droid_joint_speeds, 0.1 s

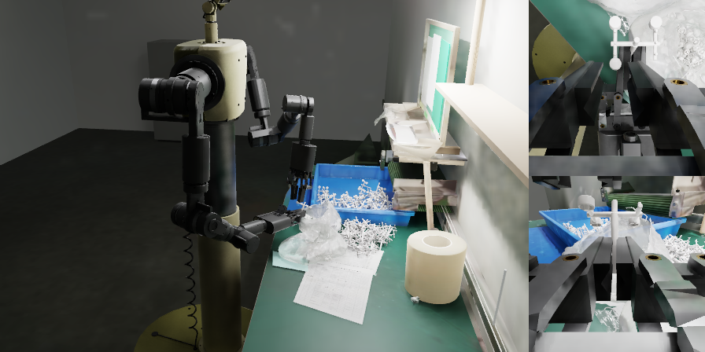R joints -91 84 33 -61 5 -30 -2, 351 86 116, 57 81 -10, 82 -58 -1, 3. L joints -105 -106 150 -106 -15 122 -124, 338 98 176, -9 -12 -99, 81 -58 0, 20. Torso joints 320. Base. Camera 471 -1573 869, -14 93 -34, 99 15 0

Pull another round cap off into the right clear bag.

[0.00, 0.00, 0.00, 0.00, 0.00, 0.00, 0.00, 1.00, -0.04, 0.16, 0.07, 0.05, -0.14, -0.19, -0.07, 0.72, 0.000, 0.000, 0.000, 0.00]
